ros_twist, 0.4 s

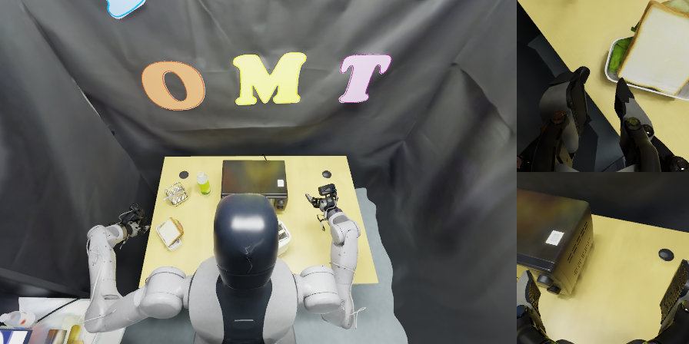R 453 -341 332, 93 26 -27, 28 -96 1, 121. L 372 496 140, 54 -40 -74, -60 -80 0, 22. Camera -131 -19 1418, 53 -4 -84, -3 -100 3

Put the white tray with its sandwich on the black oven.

right_twist: {linear: {x: 0.000, y: 0.000, z: 0.000}, angular: {x: 0.00, y: 0.00, z: 0.00}}
right_gripper: {position: 0.121}
left_twist: {linear: {x: -0.004, y: 0.014, z: -0.026}, angular: {x: 0.09, y: 0.11, z: -0.05}}
left_gripper: {position: 0.021}
